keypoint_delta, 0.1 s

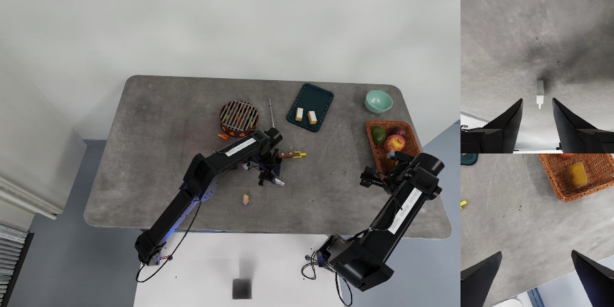R 500 765 319, 16 91 39, 92 0 -38, 87. L 199 941 417, 45 86 -25, 47 1 88, 34. Camera 979, 2 87 49, 100 -2 0

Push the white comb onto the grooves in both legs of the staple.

R500500500496500502504500498 L507511497502500508498502500
